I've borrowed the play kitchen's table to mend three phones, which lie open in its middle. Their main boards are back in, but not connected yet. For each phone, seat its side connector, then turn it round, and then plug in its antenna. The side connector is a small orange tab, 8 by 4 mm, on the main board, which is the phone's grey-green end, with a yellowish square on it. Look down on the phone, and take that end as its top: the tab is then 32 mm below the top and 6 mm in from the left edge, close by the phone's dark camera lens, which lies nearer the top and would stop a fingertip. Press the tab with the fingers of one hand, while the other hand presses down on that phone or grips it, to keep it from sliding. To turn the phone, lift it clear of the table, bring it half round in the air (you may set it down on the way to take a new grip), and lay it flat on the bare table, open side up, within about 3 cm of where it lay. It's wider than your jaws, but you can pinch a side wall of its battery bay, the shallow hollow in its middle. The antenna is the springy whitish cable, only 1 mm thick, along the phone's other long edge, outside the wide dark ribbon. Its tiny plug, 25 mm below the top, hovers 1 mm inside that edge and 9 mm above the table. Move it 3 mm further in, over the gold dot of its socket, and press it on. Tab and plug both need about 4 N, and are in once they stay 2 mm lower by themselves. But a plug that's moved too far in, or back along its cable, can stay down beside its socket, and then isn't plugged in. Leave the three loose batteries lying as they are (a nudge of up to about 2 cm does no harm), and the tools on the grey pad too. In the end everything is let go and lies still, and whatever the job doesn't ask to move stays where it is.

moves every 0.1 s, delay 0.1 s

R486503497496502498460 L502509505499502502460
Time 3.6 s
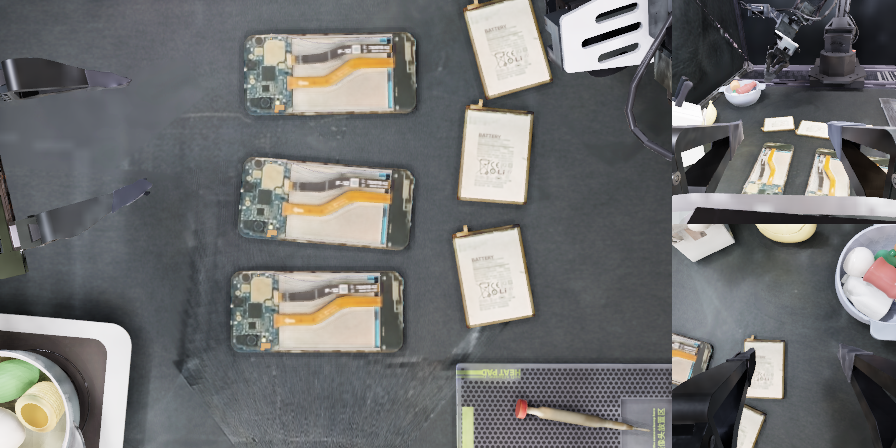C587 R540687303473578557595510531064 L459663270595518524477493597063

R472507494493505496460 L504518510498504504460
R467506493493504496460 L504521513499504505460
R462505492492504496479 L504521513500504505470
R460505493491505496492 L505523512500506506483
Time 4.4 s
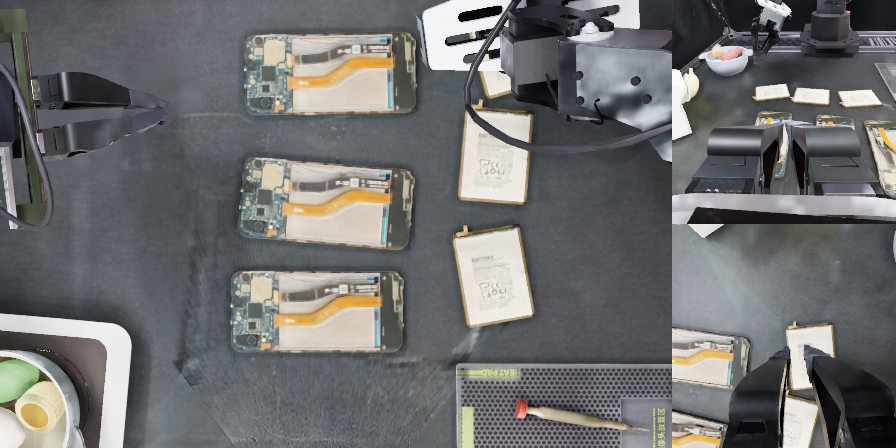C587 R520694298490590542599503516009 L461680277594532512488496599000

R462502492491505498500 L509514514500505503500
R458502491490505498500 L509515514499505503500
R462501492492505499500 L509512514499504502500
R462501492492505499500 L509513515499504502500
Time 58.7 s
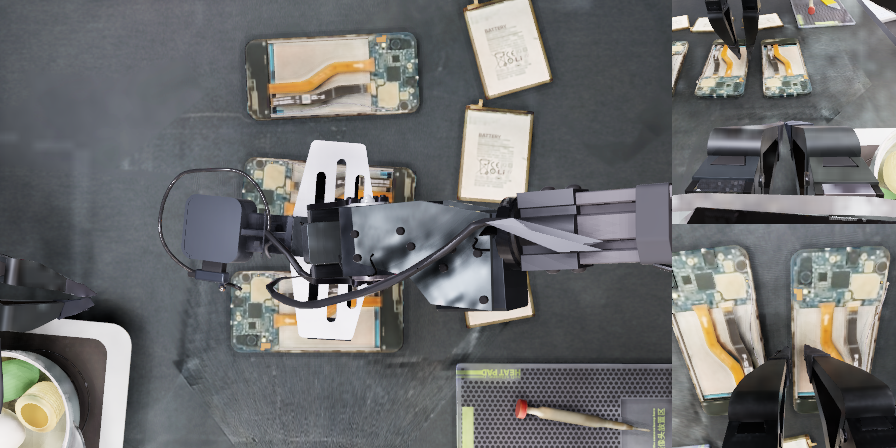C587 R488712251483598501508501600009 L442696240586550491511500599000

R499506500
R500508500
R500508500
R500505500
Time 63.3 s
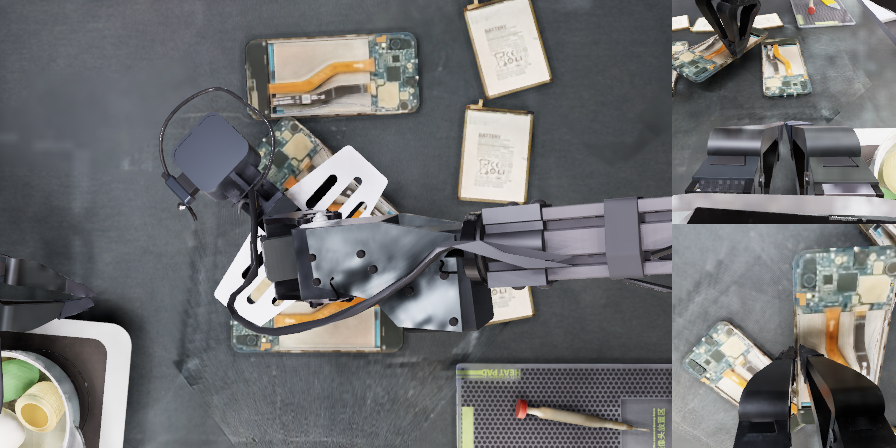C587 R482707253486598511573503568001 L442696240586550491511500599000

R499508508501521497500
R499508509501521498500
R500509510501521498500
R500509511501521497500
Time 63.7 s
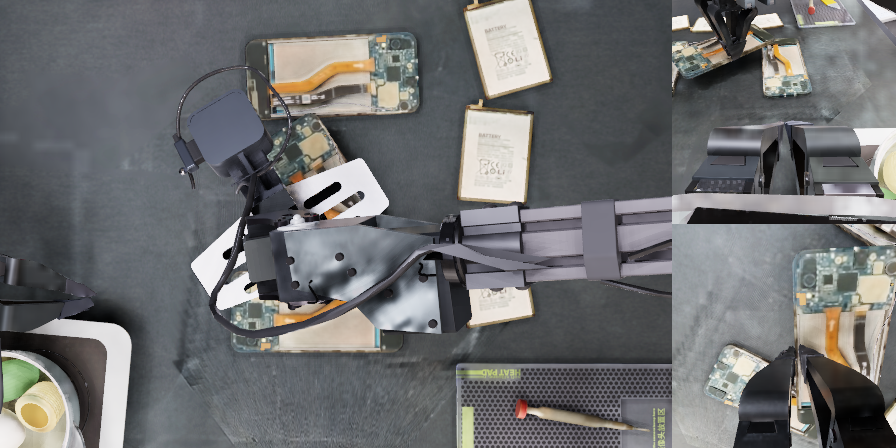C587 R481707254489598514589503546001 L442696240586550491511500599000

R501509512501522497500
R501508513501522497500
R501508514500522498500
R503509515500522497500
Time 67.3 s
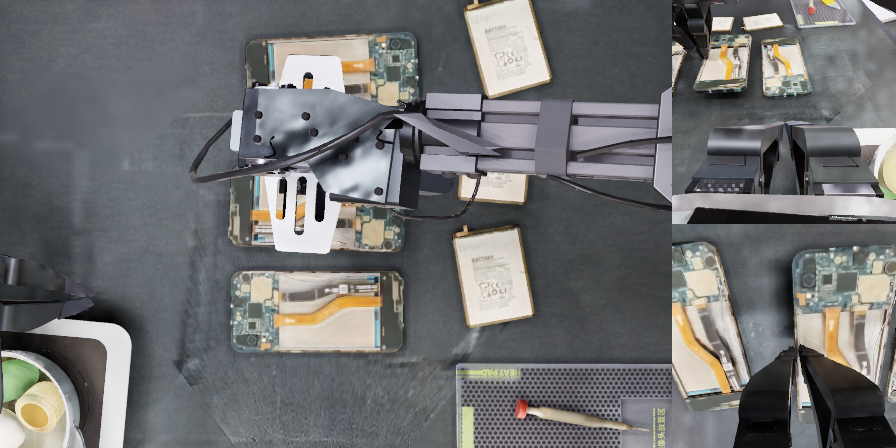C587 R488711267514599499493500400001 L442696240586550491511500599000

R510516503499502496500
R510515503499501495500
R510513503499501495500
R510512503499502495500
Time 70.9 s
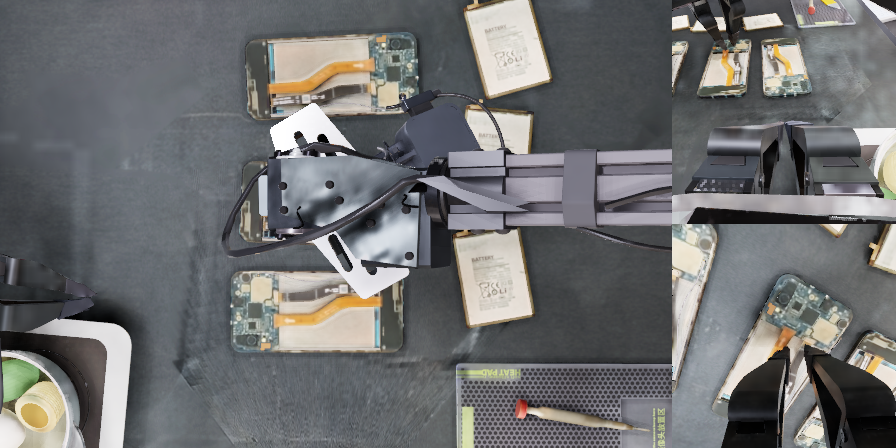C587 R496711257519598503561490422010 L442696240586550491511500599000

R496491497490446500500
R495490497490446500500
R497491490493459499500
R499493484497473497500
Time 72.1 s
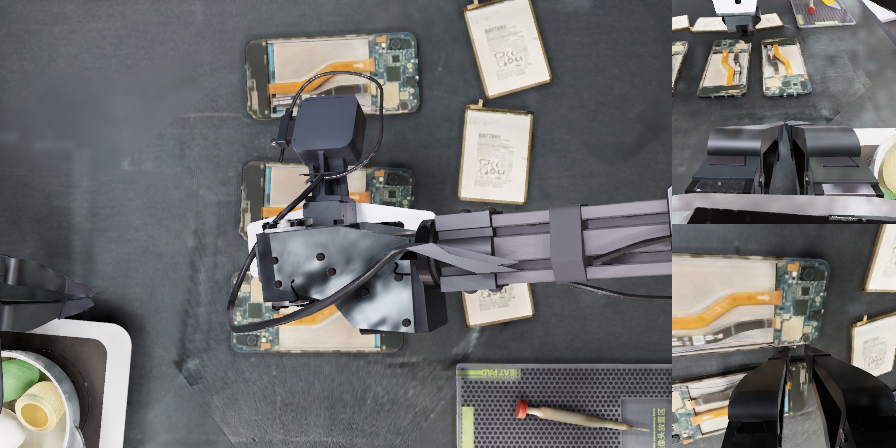C587 R501711249528595509596471506010 L442696240586550491511500599000

R497499490501492500500
R496499491501494501500
R495497492501495501500
R495496493500497502500
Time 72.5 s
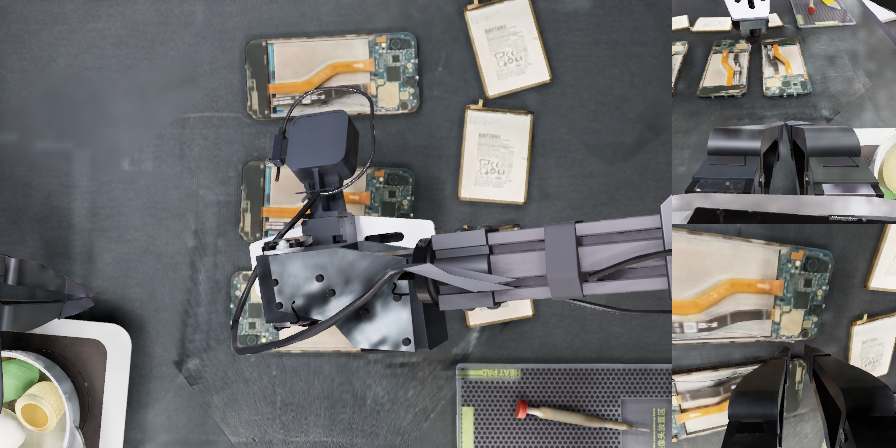C587 R502712247529595511595469511010 L442696240586550491511500599000

R494495495500498502500
R494495495500498502500
R494495494500498502500
R494494495500498502500
R496495495
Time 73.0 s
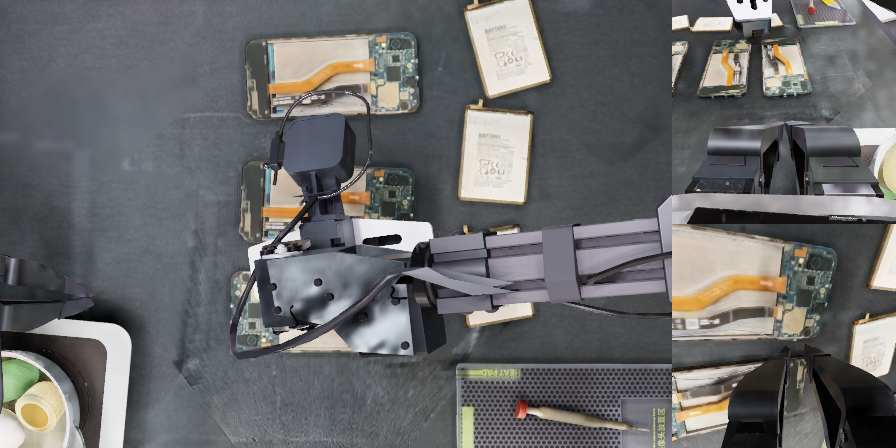C587 R501711247529595511595470512010 L442696240586550491511500599000

R498497497
R498498499
R499498500
R499498500
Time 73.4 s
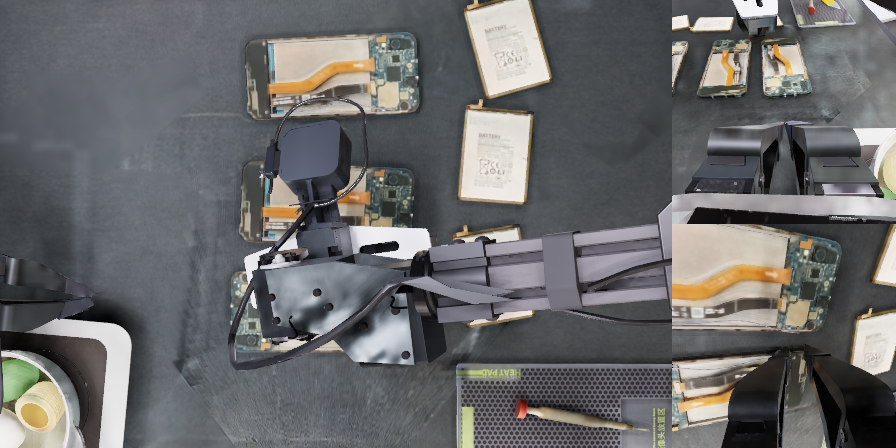C587 R500711246528595512595471513010 L442696240586550491511500599000

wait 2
R499501502
R499503502
R499504503500499500500
R500506504
R500508505500499500500
R500509505
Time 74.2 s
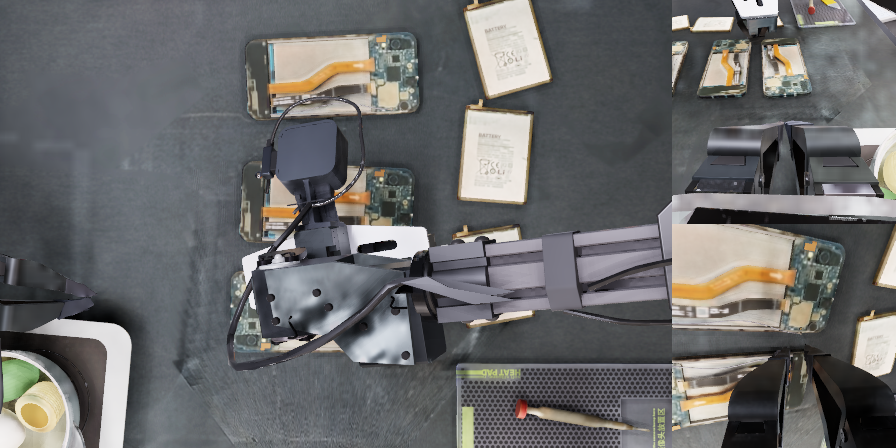C587 R500711246526596512595472515010 L442696240586550491511500599000

R501508505
R503507505
R504506504
R504505504
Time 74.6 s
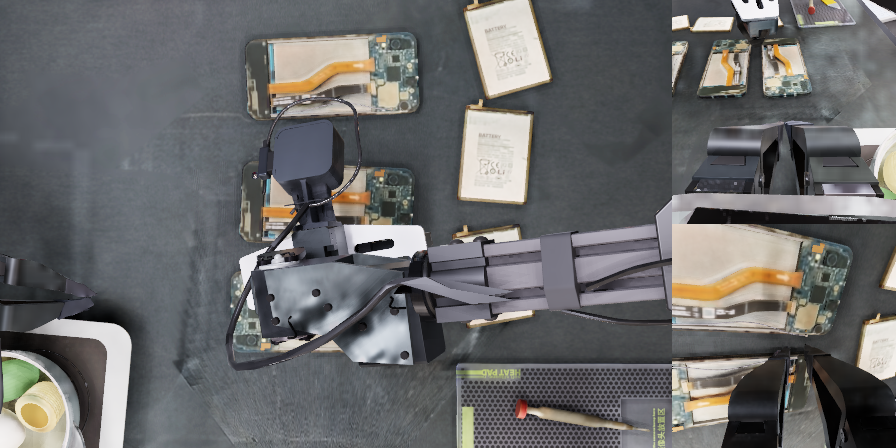C587 R499712246526596512595472515010 L442696240586550491511500599000

R504506504
R503506504
R503505504
R503503503
R502502502
hold
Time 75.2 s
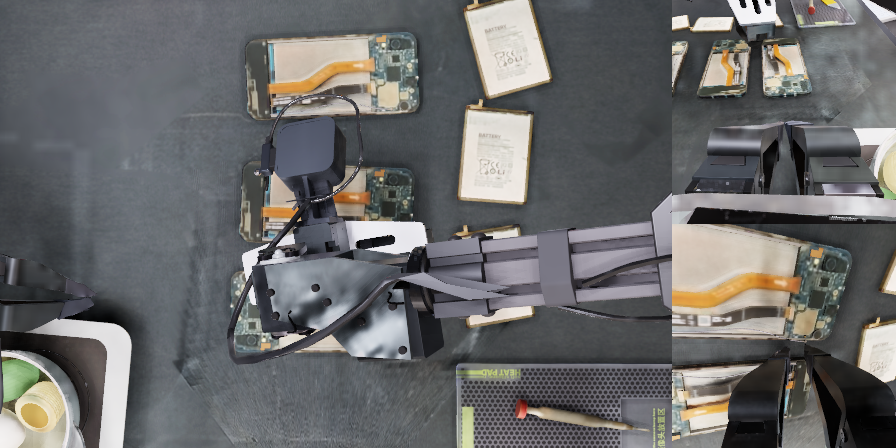C587 R500713247527595512595471515010 L442696240586550491511500599000

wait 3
R500499500
hold
hold
R500499501
R500499502
R499499503
R499499502
R500499502
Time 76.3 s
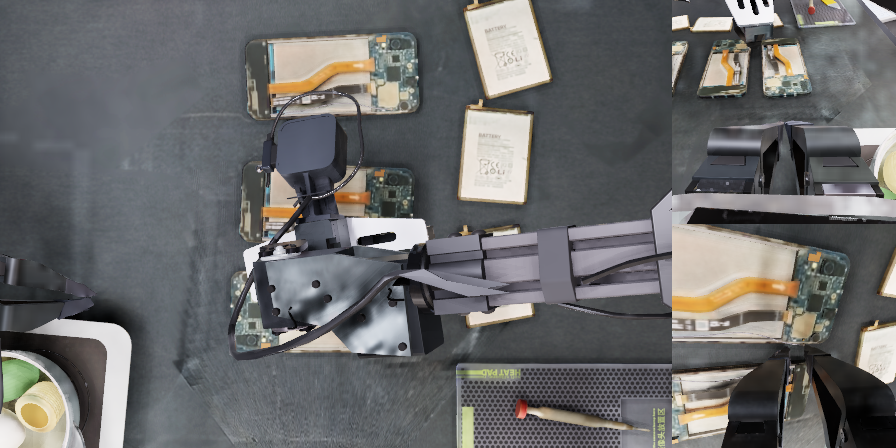C587 R500713248527595512595471515010 L442696240586550491511500599000

R499499502
R499499503500501500500
R499499502
R499499502
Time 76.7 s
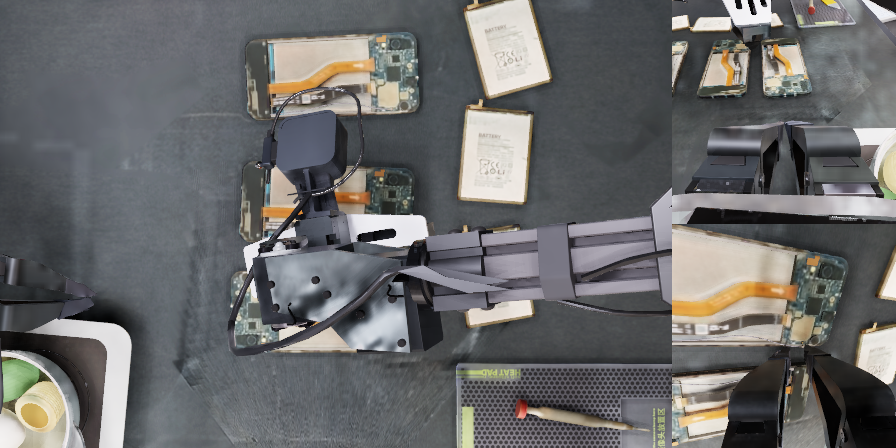C587 R500713249528595512594470514010 L442696240586550491511500599000

hold
hold
hold
hold
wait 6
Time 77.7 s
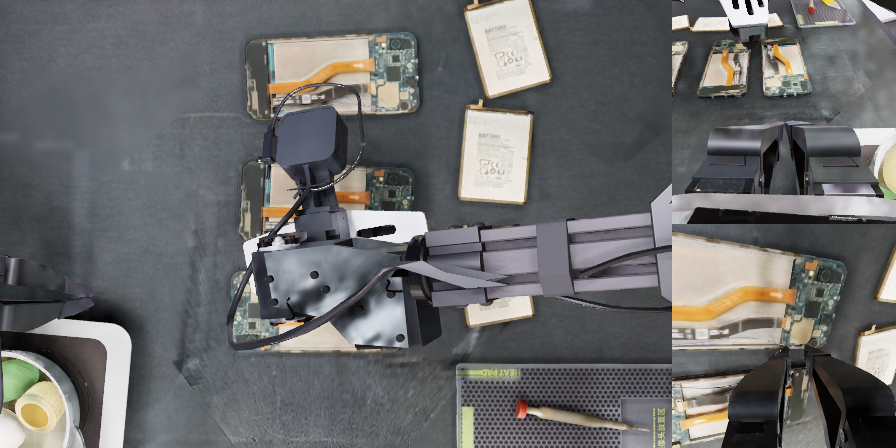C587 R500713249528595512595471514010 L442696240586550491511500599000

hold
R500500498498494500500
R500500499496488499500
R500500499497491499500
R501501499499497499500
hold
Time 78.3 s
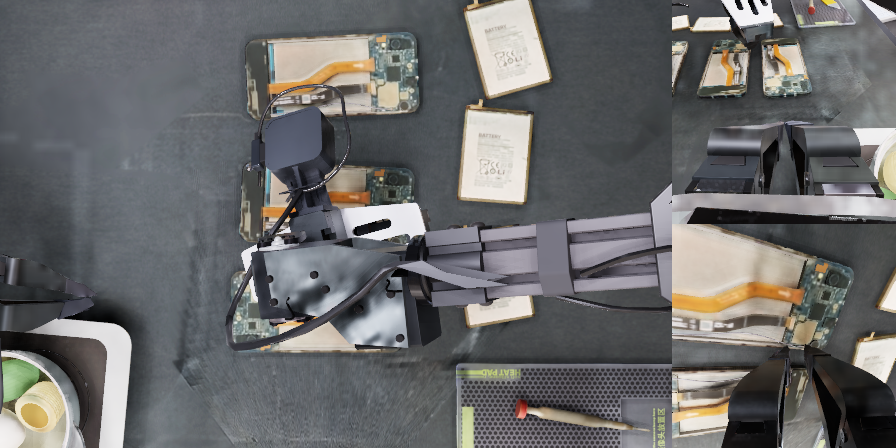C587 R500713249528595512592470524010 L442696240586550491511500599000

hold
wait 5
R499500500498494500500
R500500500497489499500
R500500499498492499500
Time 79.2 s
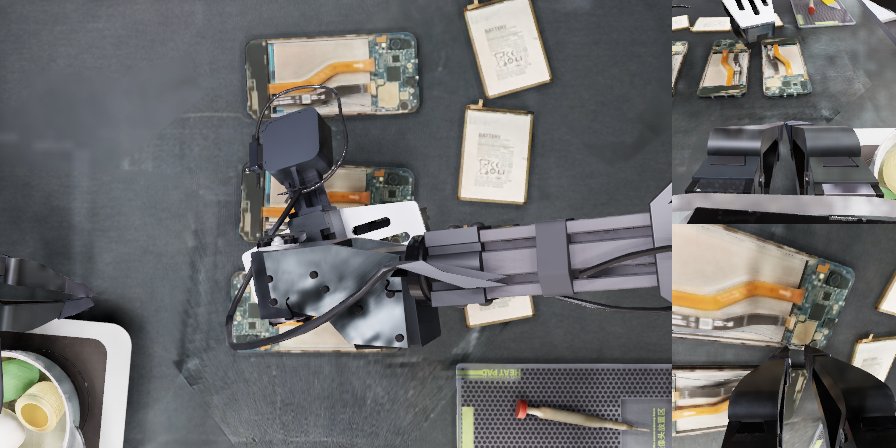C587 R500713249528595512590470530010 L442696240586550491511500599000

R500500499499497500500
hold
hold
hold
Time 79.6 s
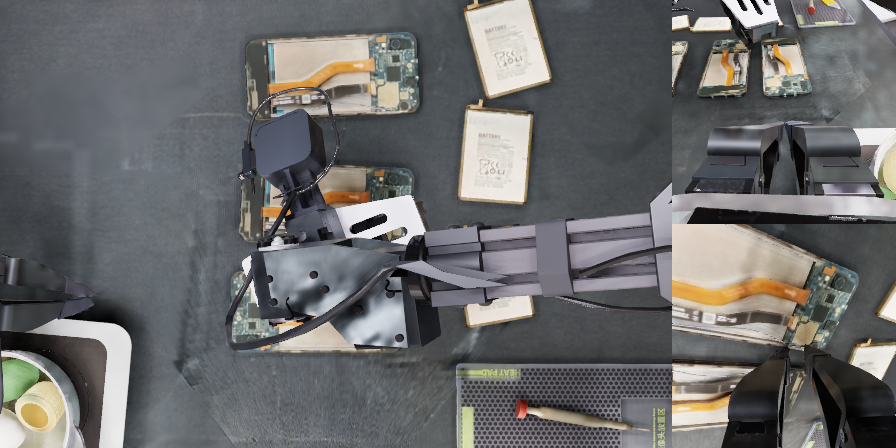C587 R500713249527595512590470533010 L442696240586550491511500599000

hold
R501501500
R502501499
R503502500
R503501500
R503501500
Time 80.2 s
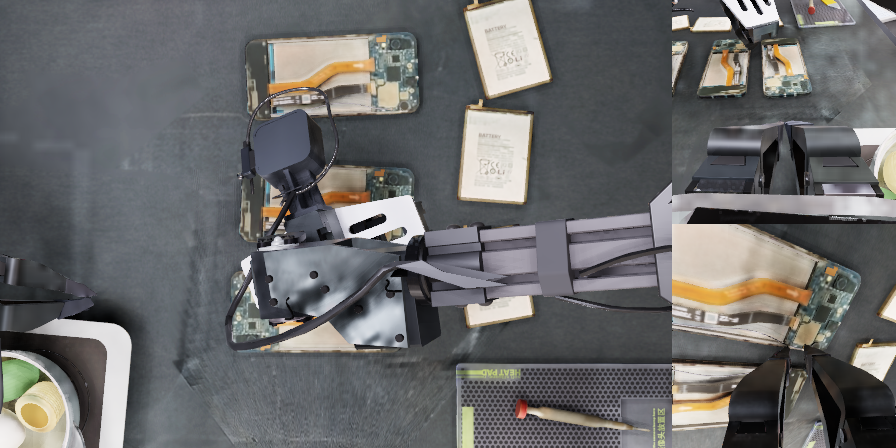C587 R500713249527596512590471533009 L442696240586550491511500599000

R503502500
R502501500
R502501500
R503502500
R503502500
R503502500
R503502500
R503502500
R503502500
R502500500
R500499500
R500499500501504500500
R500499500503509501500
R500500500504513501500
R500499500504513501500
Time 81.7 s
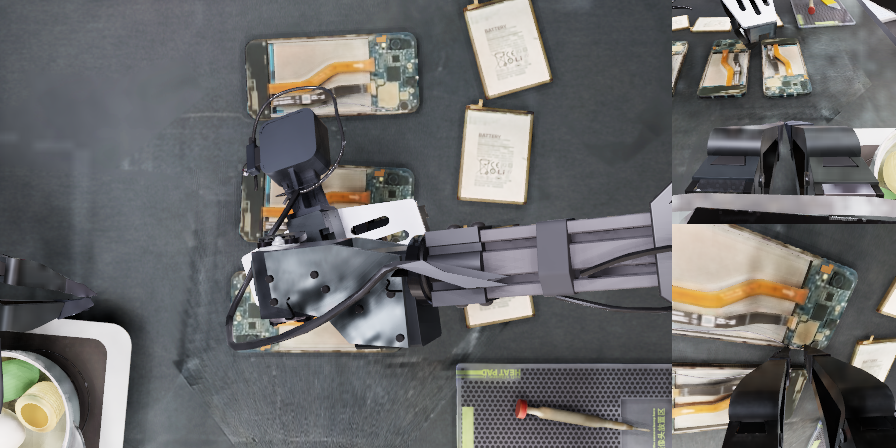C587 R500713249527595512592470524009 L442696240586550491511500599000

R500500500503508501500
R500501500501504501500
R501502500
R502502500
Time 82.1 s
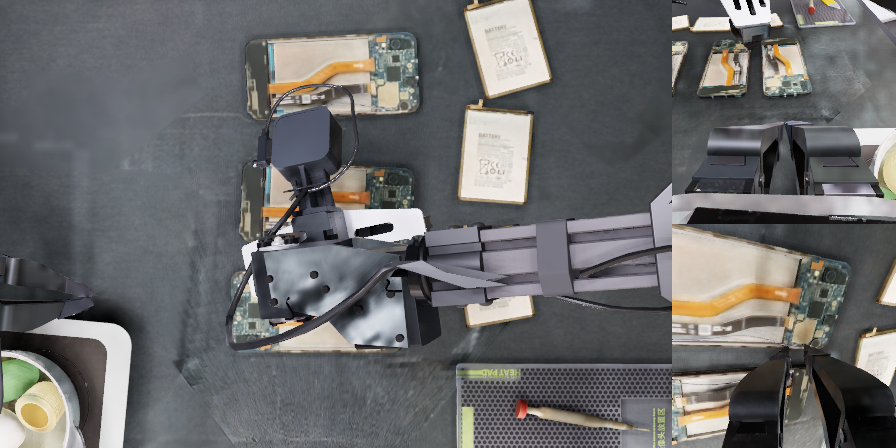C587 R500713249527596512594471518009 L442696240586550491511500599000

R503502501
R504502501
R502501501
R503501501
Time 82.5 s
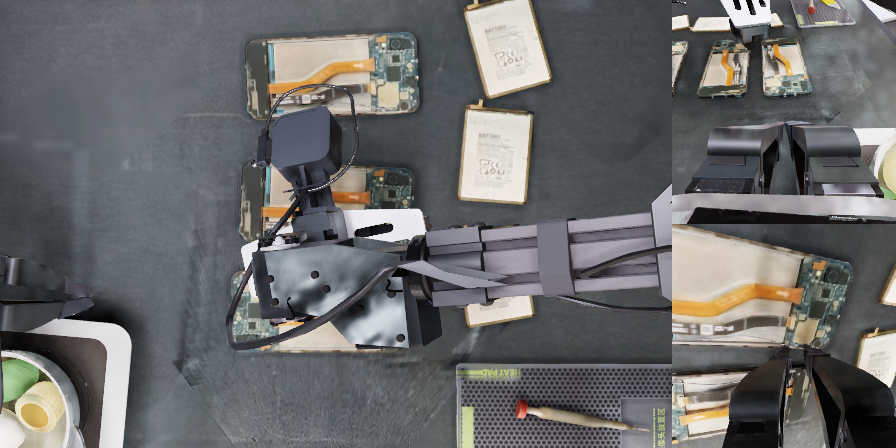C587 R500713249526596512594472517009 L442696240586550491511500599000

R503501501
R502501501
R503501501
R503501501
R502501501
R502501501
R502501501500500502500
R502502500499500505500
R502502500499500507500
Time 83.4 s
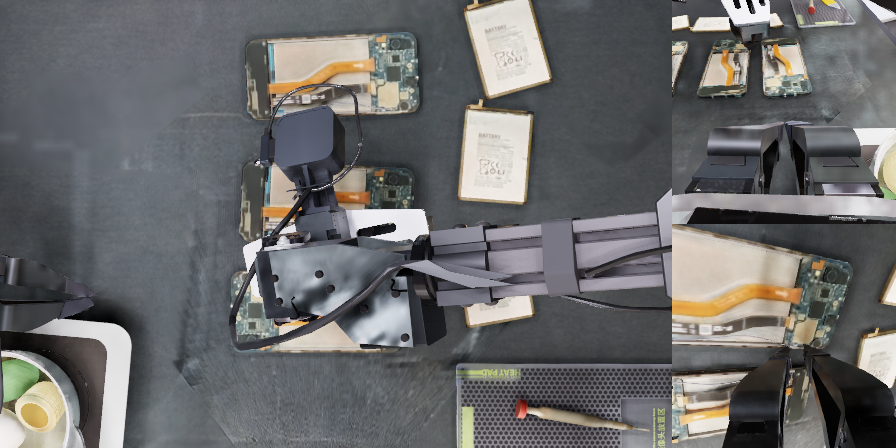C587 R500713249524596512595475518009 L442696240586550491511500599000

R502502501499500508500
R502502501499500508500
R502502501499500508500
R502502501499500508500
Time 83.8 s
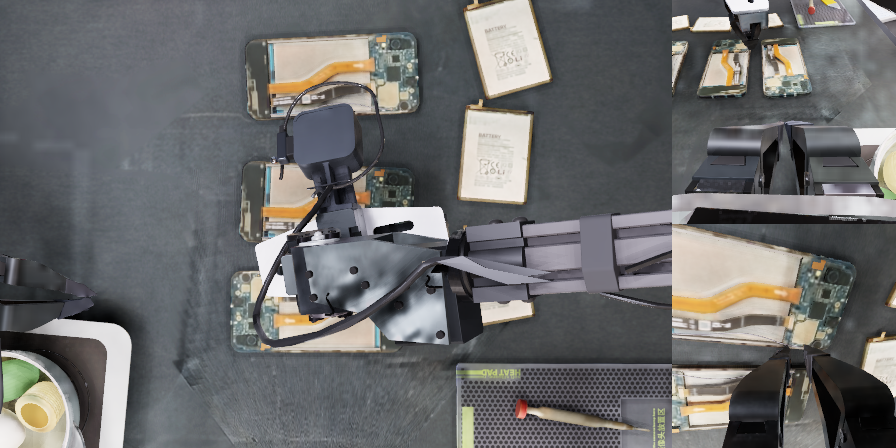C587 R500714249514599510597485518009 L442696240586550491511500599000

R502503501498500508500
R502503501498500508500
R502503501499500508500
R502503502499500504500
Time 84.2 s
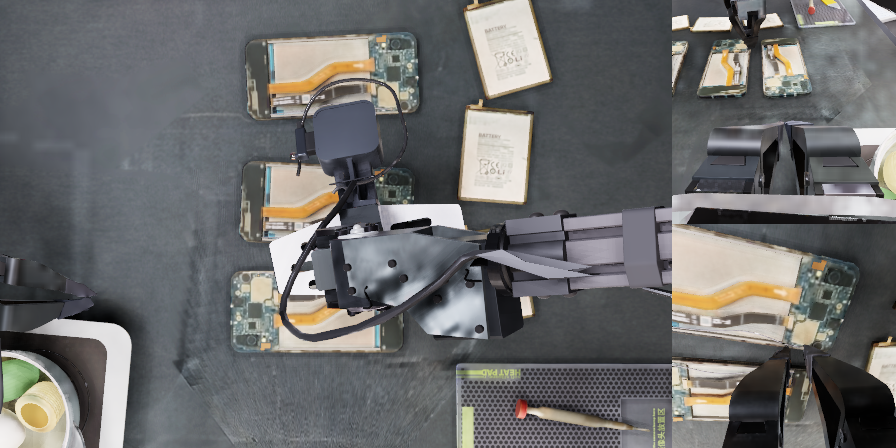C587 R500714249503600508598496518009 L442696240586550491511500599000

R502503502
R501503501
R501503502
R502503501
R502503502
R502503501
R502503501
R501501501
R500499501
R500496500
R499494500
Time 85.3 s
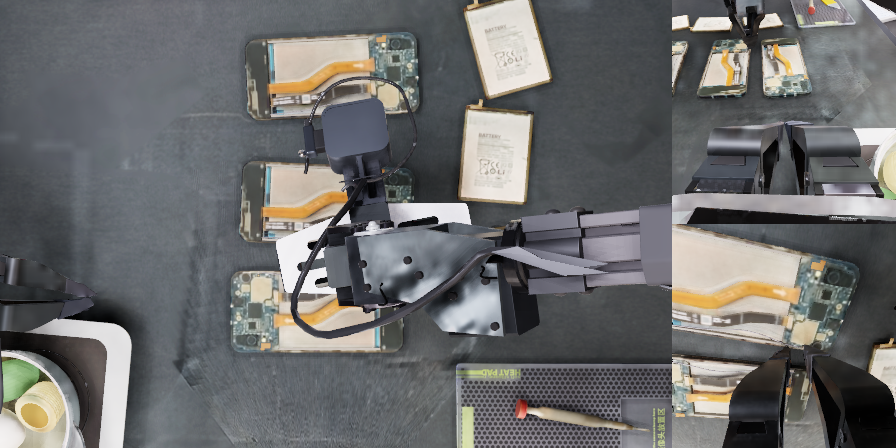C587 R500713249502600508598497518009 L442696240586550491511500599000

R498488501
R495483500
R494484500
R493488500500499503500
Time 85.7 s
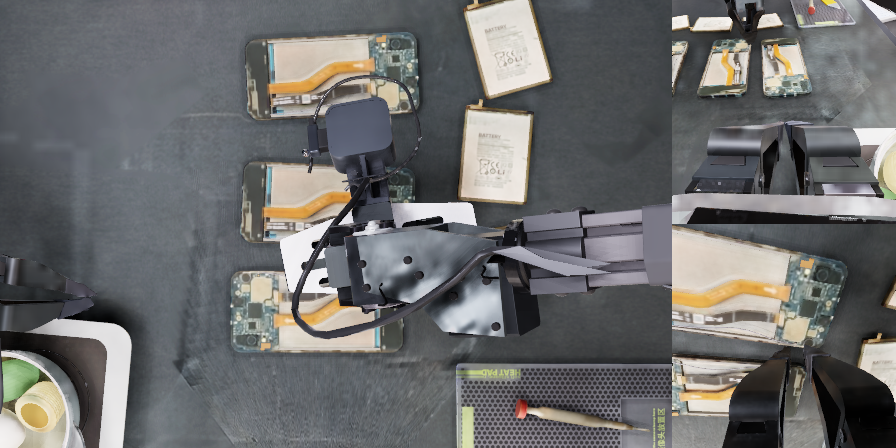C587 R502711249504600508598494517009 L442696240586550491511500599000

R493491500500499503500
R493492501
R494493500
R494493501
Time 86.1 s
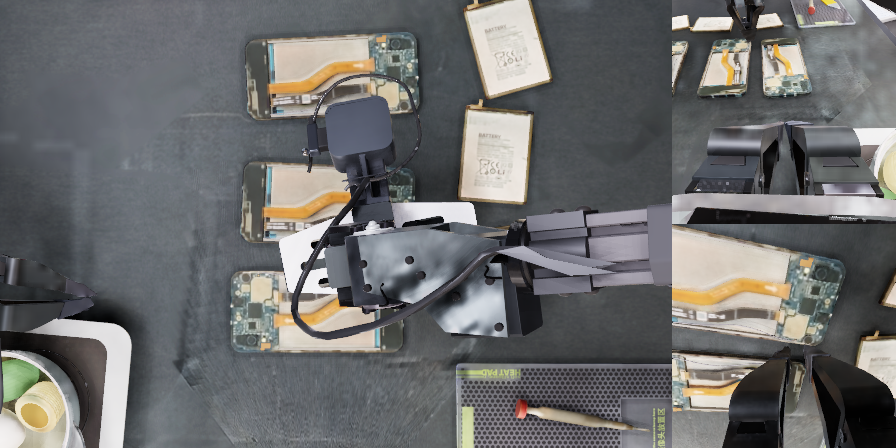C587 R501711249504600508598495517009 L442696240586550491511500599000

R495495501
R497497500
R498498500
R499498500
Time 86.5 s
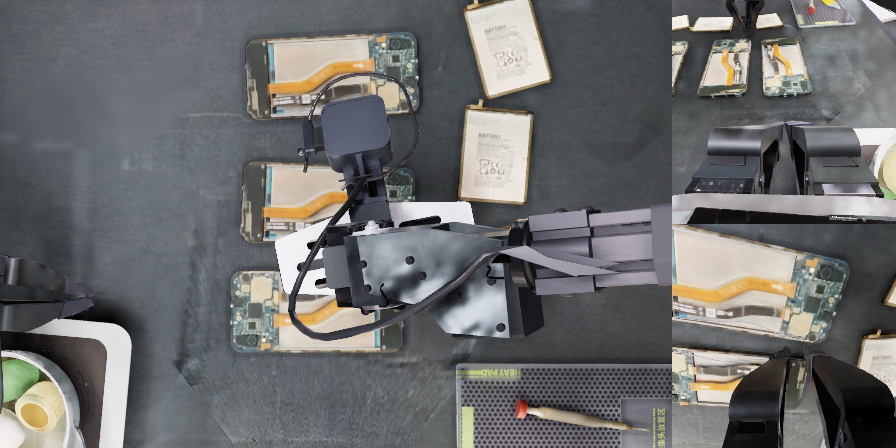C587 R500709249502600508598496518009 L442696240586550491511500599000

hold
hold
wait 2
R493498493501502500500 L515501500500502499500
R486495487502503500500 L530501501500503499500
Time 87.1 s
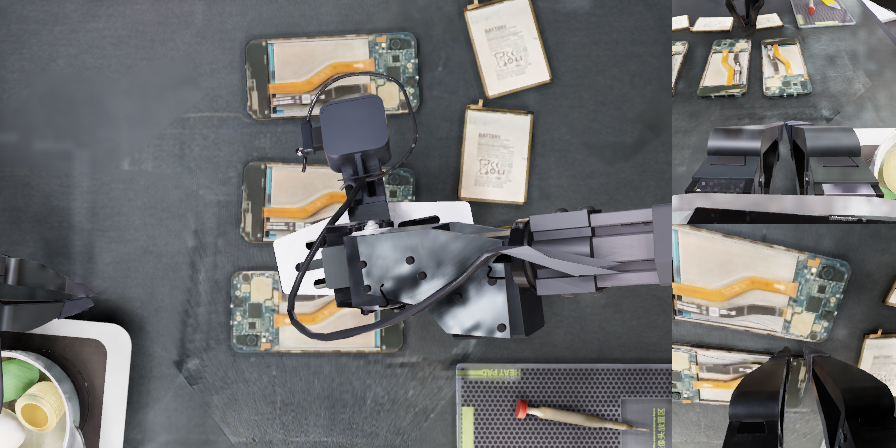C587 R499708249501600508598497517009 L443697239586550490512500599000

R488497487501503500500 L529500503
R485502479502503499500 L530499500501503499500
R479504473503505498500 L532500497501505499500
R479505472503505498500 L531501500500504499500
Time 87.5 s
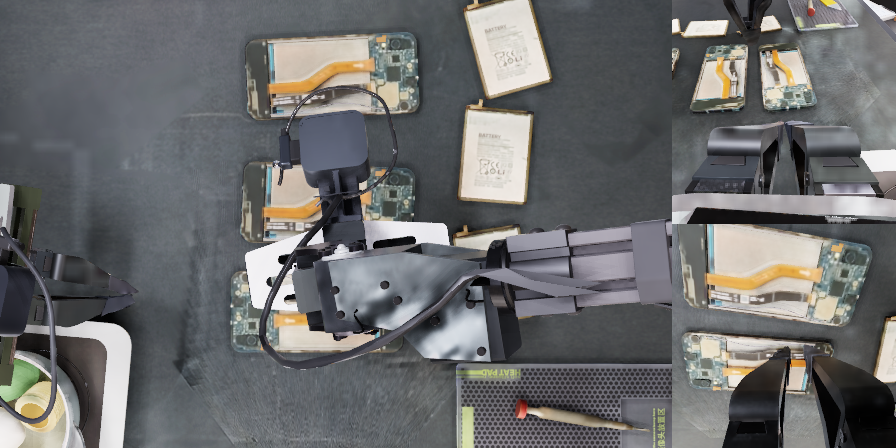C587 R492706244501599510599498511009 L453698240585551488515499599000

R479505470503505498500 L529505500
R477504471503505499500 L527507498
R479504474503505499500 L524507498
R487505481502503499500 L517503499
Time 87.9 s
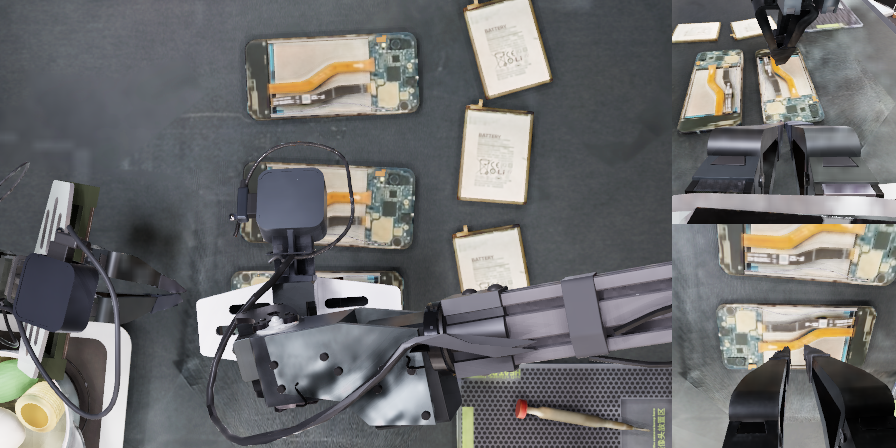C587 R484705235501599513600498504009 L461702240584552486517499599000

R491507485502502498500 L516504499
R492507488502502498500 L516506499
R494507488502502498500 L516506499
R496507488 L514505500
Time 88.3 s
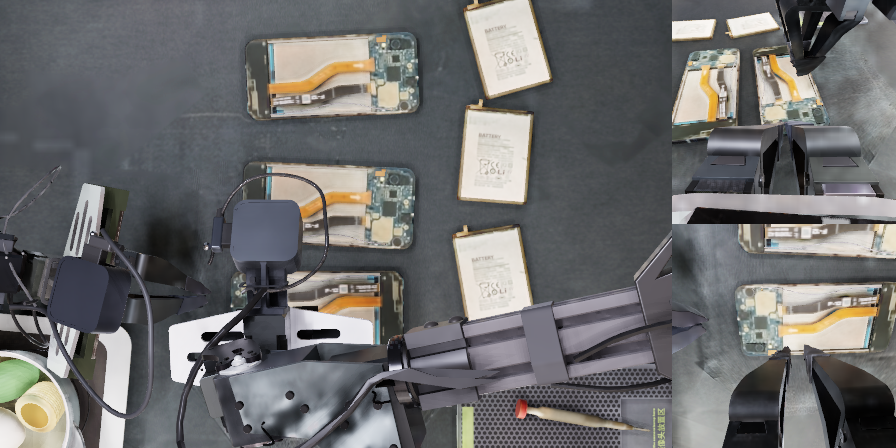C587 R480705232503599515600497501009 L465706240584552485517499598000

R497507490501501499500 L511503499
R497506491 L510501499
R499506492 L509500499
R500509493 L507497500
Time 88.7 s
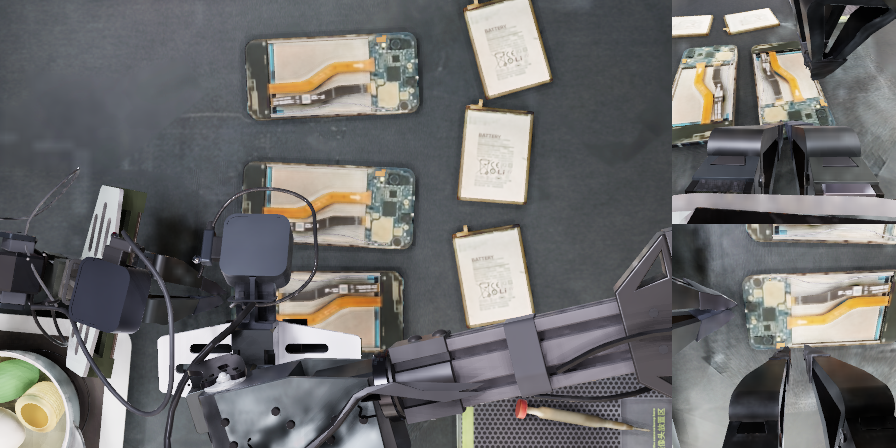C587 R478706230503599515600498499009 L468708239584552486517499598000

R500510494501501499500 L505496500
R501513494 L505494501
R501510494 L504494500
R501507495 L504494500
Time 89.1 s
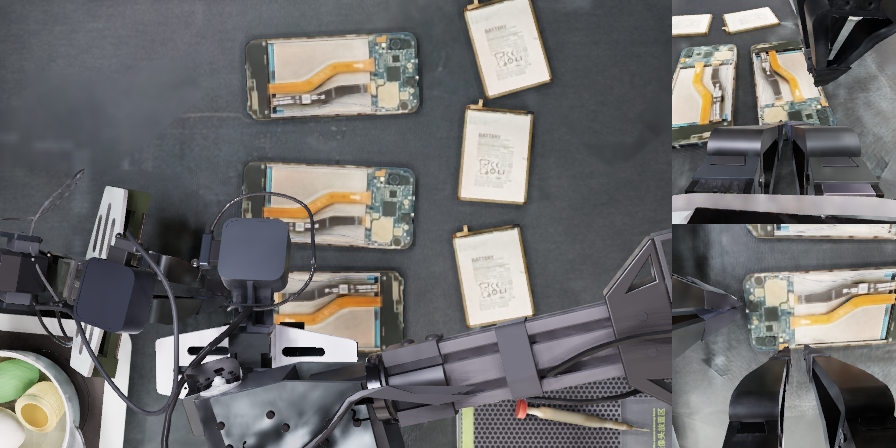C587 R478708229503599515600497498009 L468709239584552485517499598000

R502506495 L504495500
R502505495 L504495500
R502505495 L503495500
R502504496 L502496500
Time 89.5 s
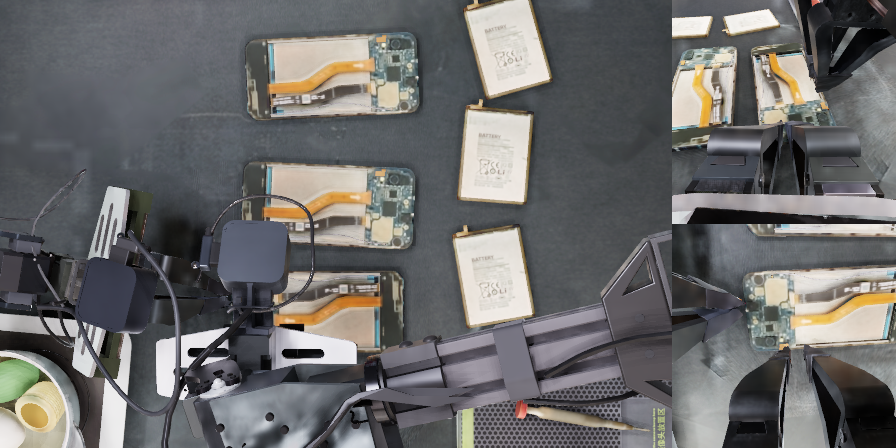C587 R478709229503599516600497498009 L469708239585551485517500599000

R502502497 L501497500
hold
hold
hold
